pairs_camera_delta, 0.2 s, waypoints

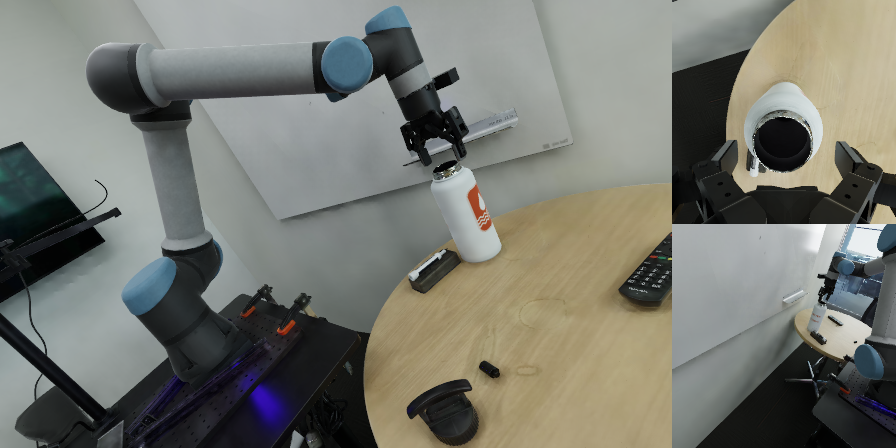R 229 -137 689, 48 82 31, 50 4 -87, 85. Camera 455, -48 -82 -31

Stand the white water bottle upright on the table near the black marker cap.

position x=+5 y=+12 z=+5 rotation rx=+0.0 ry=+0.0 rz=+0.1 grip=+1
